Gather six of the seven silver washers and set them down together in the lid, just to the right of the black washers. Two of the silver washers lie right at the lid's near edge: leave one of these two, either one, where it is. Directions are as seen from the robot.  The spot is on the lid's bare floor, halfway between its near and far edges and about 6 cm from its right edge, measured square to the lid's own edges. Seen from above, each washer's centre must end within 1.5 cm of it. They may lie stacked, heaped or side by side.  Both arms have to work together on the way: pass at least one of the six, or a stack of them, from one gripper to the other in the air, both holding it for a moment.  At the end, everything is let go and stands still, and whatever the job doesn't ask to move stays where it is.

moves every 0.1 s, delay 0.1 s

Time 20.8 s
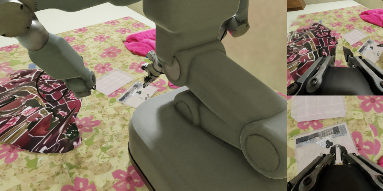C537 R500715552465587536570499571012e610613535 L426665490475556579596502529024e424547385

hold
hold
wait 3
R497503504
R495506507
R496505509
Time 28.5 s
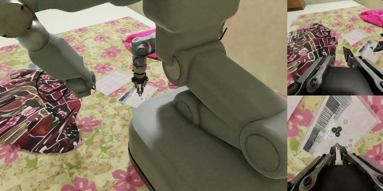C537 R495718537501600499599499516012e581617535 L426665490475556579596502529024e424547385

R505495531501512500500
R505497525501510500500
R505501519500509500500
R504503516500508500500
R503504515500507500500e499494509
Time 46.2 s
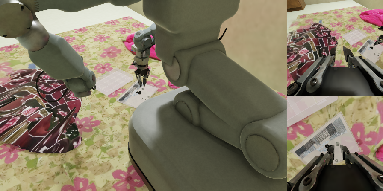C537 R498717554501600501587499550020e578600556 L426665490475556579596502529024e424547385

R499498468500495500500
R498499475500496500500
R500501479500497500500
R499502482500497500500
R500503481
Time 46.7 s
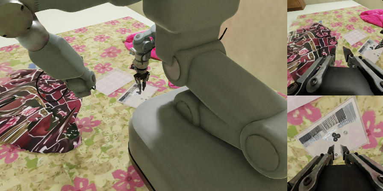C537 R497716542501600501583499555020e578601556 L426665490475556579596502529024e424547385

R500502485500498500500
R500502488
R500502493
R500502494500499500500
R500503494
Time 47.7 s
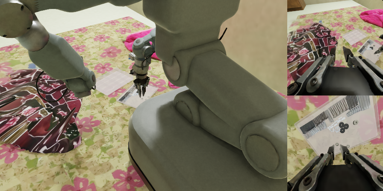C537 R497718533500600500581499559020e576604553 L426665490475556579596502529024e424547385

hold
hold
hold
R501504498
R501506498
R501506498
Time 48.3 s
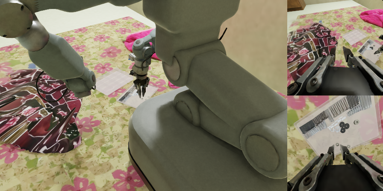C537 R497719532500600501581499559020e576604553 L426665490475556579596502529024e424547385

R501505500
R501504500
R501503500
R500503500
R500503500
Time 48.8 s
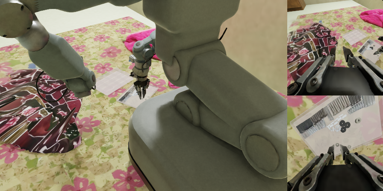C537 R497721532500600501581499559020e576605552 L426665490475556579596502529024e424547385

R500502500500500500488
R501501500500499500488
R502501501500500499492
R502501501
R502501501
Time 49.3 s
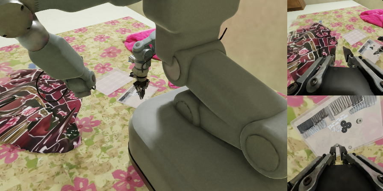C537 R497721532500600501580499559012e575605552 L426665490475556579596502529024e424547385

R502501501
R501496502
R500492504
R499487511500497500500
R498484518500495501500
R500486529501495501500
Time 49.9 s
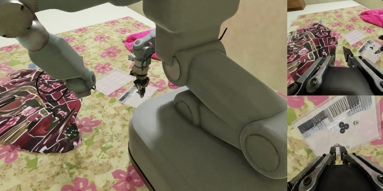C537 R497719534501600500579499562012e576603553 L426665490475556579596502529024e424547385

R501490532501494501500
R501494529501495500500
R501499525500496500500
R501501521500497500500
R503502520501498500500e494485511
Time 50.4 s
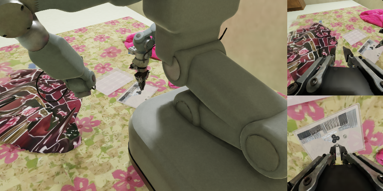C537 R497716547500600500573500568012e577598559 L426665490475556579596502529024e424547385

R501502516501497500500e491484512
R502501515501497499500
R500500510
R500500508500499500500
R499502506e492489507
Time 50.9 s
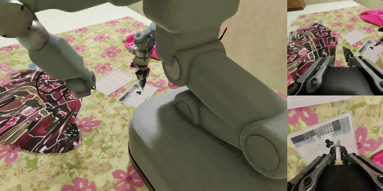C537 R498717553501600500570499571012e574593562 L426665490475556579596502529024e424547385

R500504506501498500500e489488507
R500504508
R500503505
R500501502
hold
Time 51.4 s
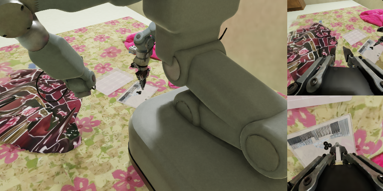C537 R498719555501600501569499572012e572590564 L426665490475556579596502529024e424547385

hold
hold
R499499500500499501510
R499499500500499501510
R500499501500500500508
hold
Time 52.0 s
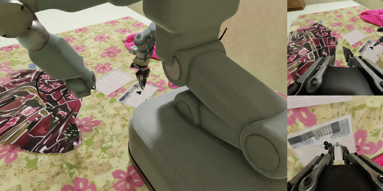C537 R498719555500600501569499573019e572590564 L426665490475556579596502529024e424547385

hold
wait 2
R499497501
R499495500
R501493490500498500500
R504492480500496500500e499491506
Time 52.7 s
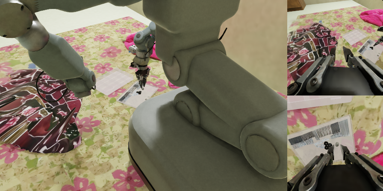C537 R498717555501600501568499573021e572590564 L426665490475556579596502529024e424547385

R505495469499494500500e497493504
R506498467500492500500
R504500474500494500500
R505502476499496500500
R504503480500496500500
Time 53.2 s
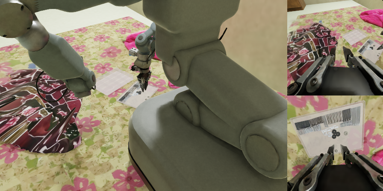C537 R500715543501600501562499579021e571588565 L426665490475556579596502529024e424547385

R505504480500496500500
R504503483e495498500
R503502487500498500500e494497501
R501501493
R500502495
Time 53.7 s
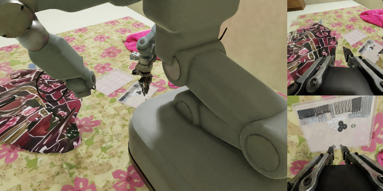C537 R502717535501600501558499582021e570589564 L426665490475556579596502529024e424547385

R501503494500498501500
R502504492
R503504491499498500500
R502504492
R501503494
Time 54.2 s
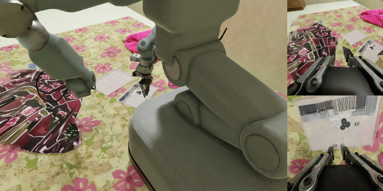C537 R502718533500600501556499583021e570589564 L426665490475556579596502529024e424547385

R501502497
Re496498501
Re496498501
hold
hold
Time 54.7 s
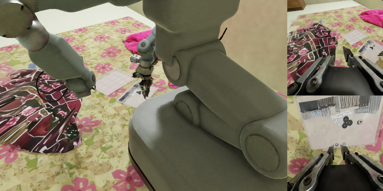C537 R503718531500600501555499583021e569589564 L426665490475556579596502529024e424547385

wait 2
R500503498500497500500
R501506496500494500500
R501506497501495499500
R502505499
R501504499
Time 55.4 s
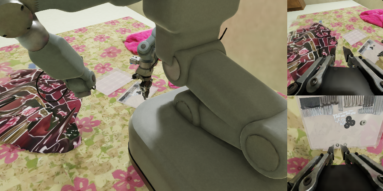C537 R502720531500600501551499586021e567590563 L426665490475556579596502529024e424547385

R502504500
R501503499
R501503499
R501503499499500500487
R501502499499500500487
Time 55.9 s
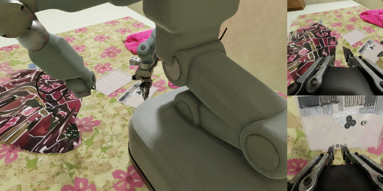C537 R502721531500600501551499586019e566590563 L426665490475556579596502529024e424547385

R502501500500500500492
R502501500
R502501500
R502501500
R501496501
R499492503
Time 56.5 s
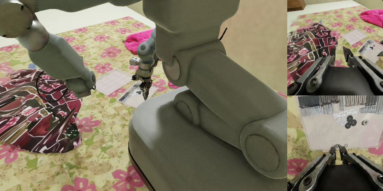C537 R503721531500600501551499586012e567590563 L426665490475556579596502529024e424547385

R496486510500502500500
R495483518500505500500
R494486529500508500500
R492490533500508500500
R493494532501507500500
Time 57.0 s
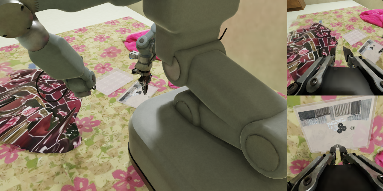C537 R501716538501600500557499582012e569587566 L426665490475556579596502529024e424547385

R494498527501506501500
R495501521500505500500
R497502519500504500500e494494503
R496501516500504500500e493493503
R498501514
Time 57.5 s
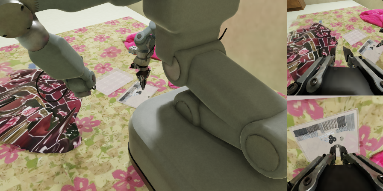C537 R499715550501600500565499576012e568584567 L426665490475556579596502529024e424547385

R498501510501502500500
R498501508
R498500505
R498502503499501500500
R498504503499502500500
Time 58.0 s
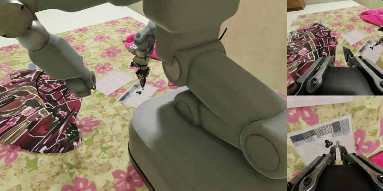C537 R498716554501600501567499574012e567583567 L426665490475556579596502529024e424547385

R499506504e494498500
R499504501e494497500
R500501502
hold
hold
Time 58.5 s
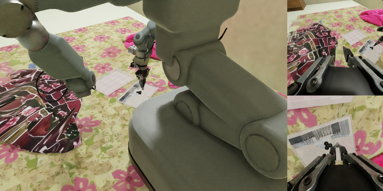C537 R498718555501600501568499573012e566583567 L426665490475556579596502529024e424547385

hold
R499499500500501500512
R499499500500501500512
R499500500500500500509
hold
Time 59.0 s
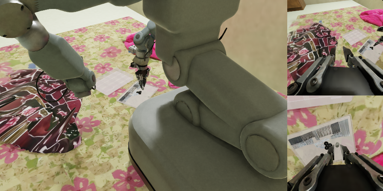C537 R498718555501600501569499573021e566583567 L426665490475556579596502529024e424547385

hold
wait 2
R503476498
R507452496
R511442493
R516444487
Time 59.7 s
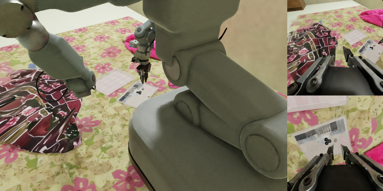C537 R501706555502600501569498572023e570578571 L426665490475556579596502529024e424547385

R511467489
R501488495
R500499498e504503499
hold
hold
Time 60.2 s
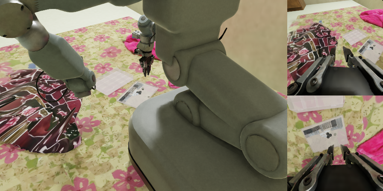C537 R504695552501600501569499573023e577571574 L426665490475556579596502529024e424547385

hold
hold
hold
hold
hold
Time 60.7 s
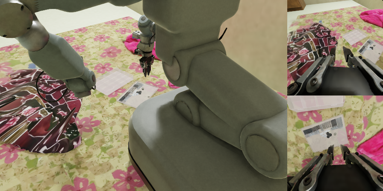C537 R504695552501600501569499573023e577572574 L426665490475556579596502529024e424547385

hold
hold
hold
hold
hold
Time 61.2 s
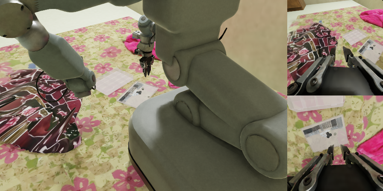C537 R504695552501600501569499573023e577572574 L426665490475556579596502529024e424547385

hold
hold
hold
hold
hold
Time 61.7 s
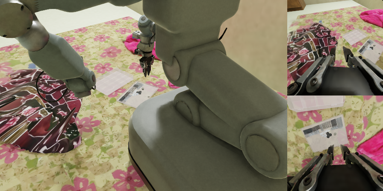C537 R504695552501600501569499573023e577572574 L426665490475556579596502529024e424547385

done
